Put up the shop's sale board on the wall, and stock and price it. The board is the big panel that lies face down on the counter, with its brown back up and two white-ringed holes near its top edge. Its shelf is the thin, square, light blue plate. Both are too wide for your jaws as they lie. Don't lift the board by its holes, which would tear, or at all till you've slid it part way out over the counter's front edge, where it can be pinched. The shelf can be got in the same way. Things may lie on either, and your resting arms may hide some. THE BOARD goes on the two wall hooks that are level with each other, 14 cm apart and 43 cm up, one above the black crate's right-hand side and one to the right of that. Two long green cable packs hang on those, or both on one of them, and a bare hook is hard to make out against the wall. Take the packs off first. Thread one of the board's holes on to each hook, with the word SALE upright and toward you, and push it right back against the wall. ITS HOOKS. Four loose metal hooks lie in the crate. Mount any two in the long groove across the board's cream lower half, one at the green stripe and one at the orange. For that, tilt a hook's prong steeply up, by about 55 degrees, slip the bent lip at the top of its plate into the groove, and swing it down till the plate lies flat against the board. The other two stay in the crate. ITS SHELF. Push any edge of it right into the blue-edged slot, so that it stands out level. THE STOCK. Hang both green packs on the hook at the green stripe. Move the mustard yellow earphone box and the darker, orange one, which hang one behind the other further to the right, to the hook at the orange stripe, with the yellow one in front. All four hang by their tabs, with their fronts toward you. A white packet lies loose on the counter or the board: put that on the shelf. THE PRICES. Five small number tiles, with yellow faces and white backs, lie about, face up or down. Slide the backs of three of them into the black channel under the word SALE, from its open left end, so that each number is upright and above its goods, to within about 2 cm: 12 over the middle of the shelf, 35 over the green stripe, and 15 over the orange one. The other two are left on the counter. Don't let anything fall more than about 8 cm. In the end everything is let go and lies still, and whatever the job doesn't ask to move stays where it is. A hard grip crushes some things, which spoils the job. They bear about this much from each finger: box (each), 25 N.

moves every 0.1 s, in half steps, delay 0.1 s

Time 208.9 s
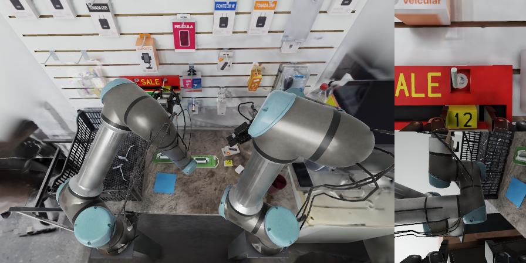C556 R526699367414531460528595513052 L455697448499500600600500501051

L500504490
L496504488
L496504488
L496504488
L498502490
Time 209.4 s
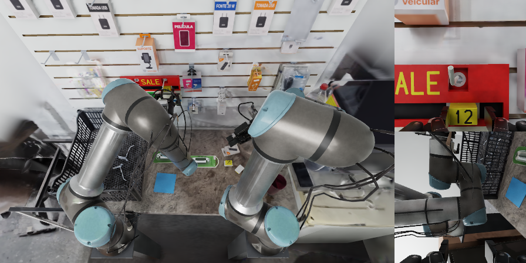C556 R526699367414531460528595513052 L455698447499500600600500501051

L498502490
L498500490
L499500492
L499500492
L499500492
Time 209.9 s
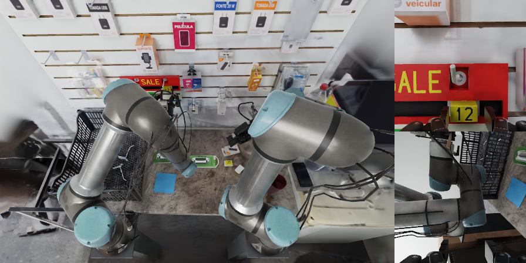C556 R526699367414531460528595513052 L455698445499500600600500501051

L501500492
L501500492
L501500492
L501500492
L499500492
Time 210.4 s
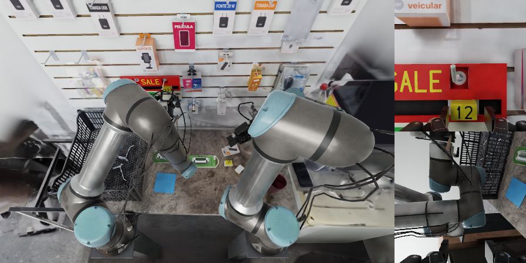C556 R526699367414531460528595513052 L455698444499500600600500501051

L499500492
L499500494
L499500496
hold
hold
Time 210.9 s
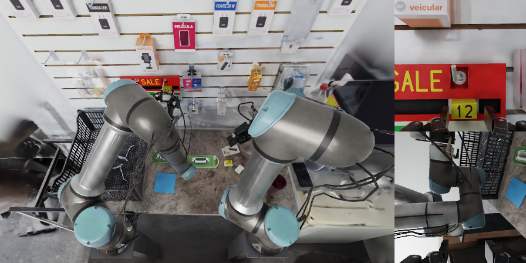C556 R526699367414531460528595513052 L455698443499500600600500501051

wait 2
R497500505510494496500
R494498523530478483500
R485488555563454463500
R469458598599432446500
R444410643631414432500
R410348673653408429500
R418358643623426446500
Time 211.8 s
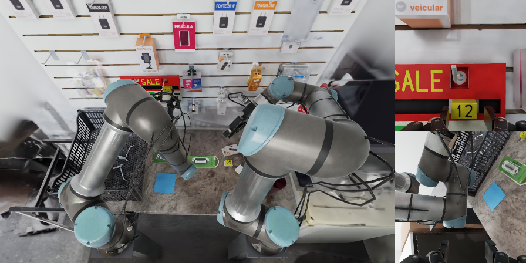C556 R523696376434562457537577552052 L454698443499500600600500501051

R395312639624432452500
R385294616614442463500
R408332584585458474500
R421352560568468483500
R447400535543480489500
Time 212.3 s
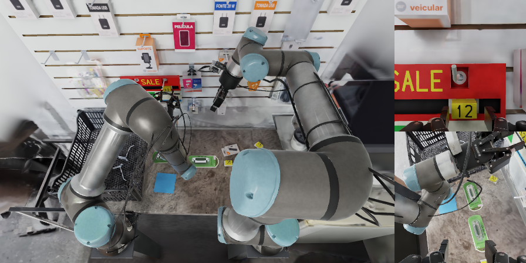C556 R508669397466593491522517596052 L454698443499500600600500501051

R467438520525488494500
R481464509514494498500
R490482504508496499500
R496490503
R498494500
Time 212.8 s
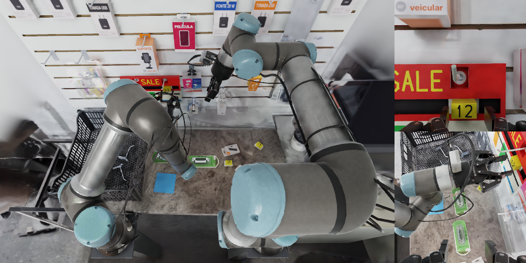C556 R504662400468595500517506598052 L455698443499500600600500501051

R498496500
hold
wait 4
L504502497496502501500
L515510492489504506500
L529522481476508514500
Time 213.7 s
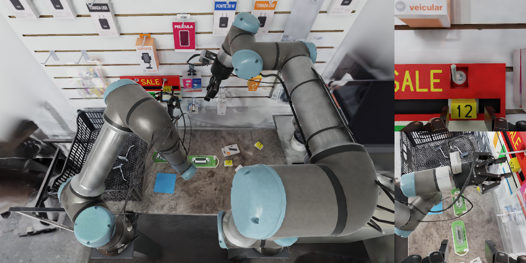C556 R503661400468595501517505599052 L455698443499501600600500501051

L541538467463514524500
L546556448451516532500
L541574430441518538500
L528586412438518541500
L513592403438516541500
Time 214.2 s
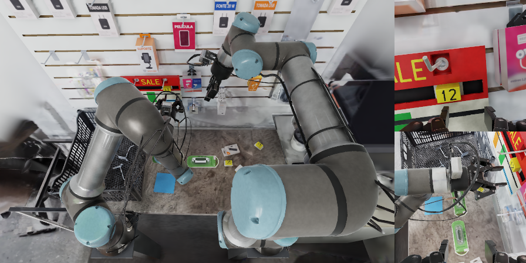C556 R503661400468595500517505598052 L460704438504520598599512493051

L498588403445514535500
L491572420458510529500
L489550443473506519500
L492530465484504511500
L495516481491502506500
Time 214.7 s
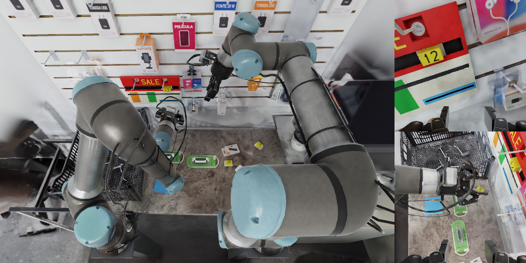C556 R504661400468595500517505598052 L461716425504546589595526482051

L498508490
L499504494
hold
hold
hold
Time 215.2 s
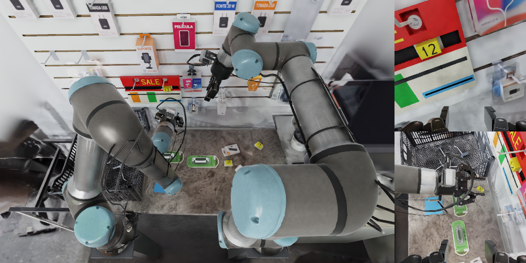C556 R504661400468595500517505598052 L460717424504548588594527481051

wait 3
L507504503
L525516504496502499500
L552534506489502496500
L584560507481504493500
L616586505470506489500
L646610501461506486500
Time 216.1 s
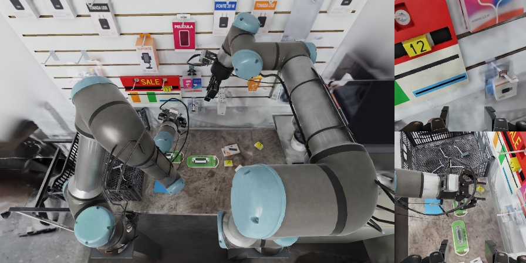C556 R504661400468595500517505598052 L466721424506551586595524479051

L669630493451506486500
L687646480443504485500
L697658464437500484500
L698664448431496487500
L695664430427490488500
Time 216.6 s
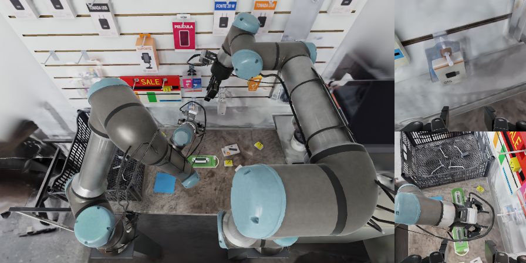C556 R504661400468595500517505598052 L491740422513570570595510472051

L686660413424484492500
L674652399422480496500
L660640387425476500500
L643624380428472506500
L624608379433470509500
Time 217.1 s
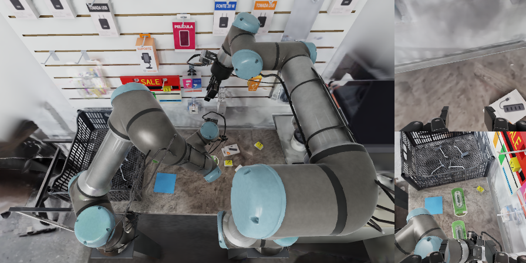C556 R504661400468595500517505598052 L519763410513591539597496478051

L606590379437470512500
L587574389443470513500
L571558399452472514500
L554542418461476512500
L539530439473482510500
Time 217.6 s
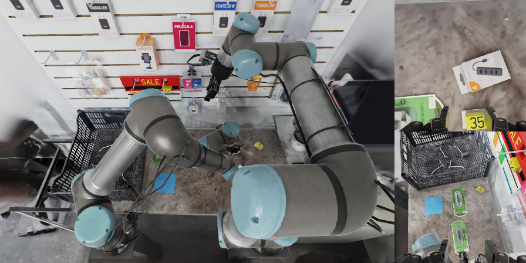C556 R504661400468595500517505598052 L535777391503600508600497496051

L524518460483488507500
L513512478490494504500
L506508489494496503500
L503506493
L502504498
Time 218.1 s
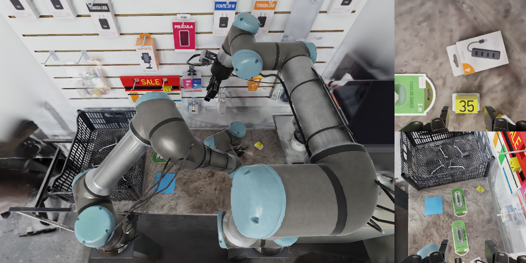C556 R504661400468595500517505598052 L538779387500600501600500501051

hold
hold
hold
hold
hold
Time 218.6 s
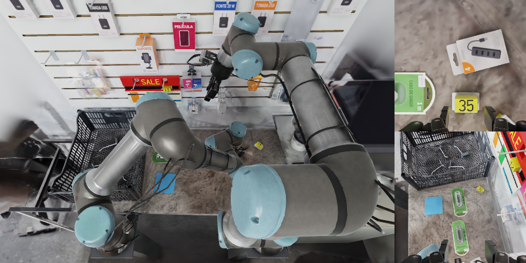C556 R504661400468595500517505598052 L539779387499600500600501501051

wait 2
L500512500500502500506
L500524500500502500506
L500526500500502500506
L500534500500500498505
L502538500
L502536500
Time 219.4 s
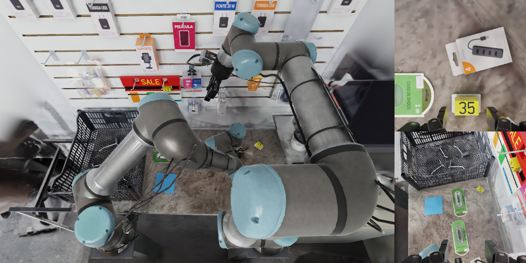C556 R504661400468595500517505598052 L538783386500600500600500501057

L500538500
L500538502
L500536502
L500528502500500500460
L500518502500500500460
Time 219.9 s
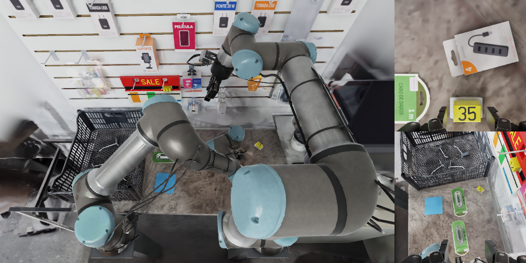C556 R504661400468595500517505598052 L539788386500600500600500501056

L500510502500500500460
L500504502
L500502502502500500460
L498496500500500500463
L498496500500500500463
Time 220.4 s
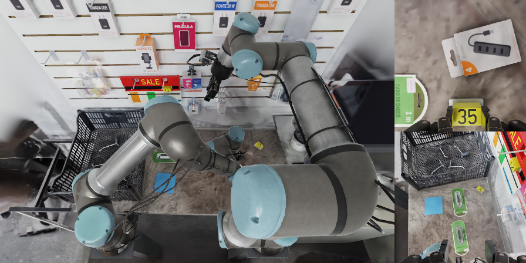C556 R504661400468595500517505598052 L539789386500600500600500501038

L496496499500500500463
L498496498
L498496498
L498496500
L498496500
L500484500
L500472500
L500470500
L500464500
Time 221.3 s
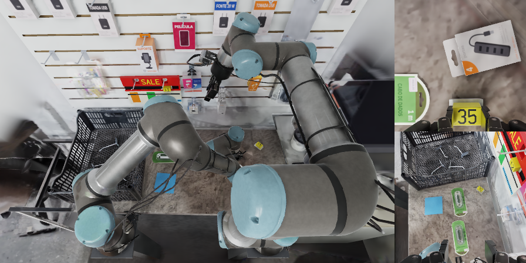C556 R504661400468595500517505598052 L538787386500600500600500501038

L500460500
L500464500
L500460500
L500458502
L500464502
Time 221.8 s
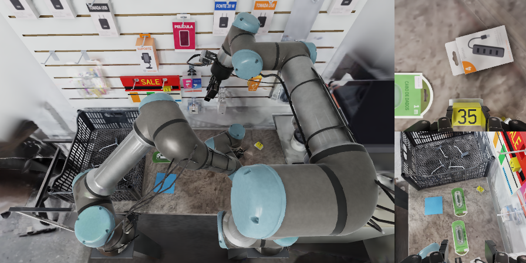C556 R504661400468595500517505598052 L538782386500600500600500501038

L500472502
L500482500
L500490500
L500496500
hold
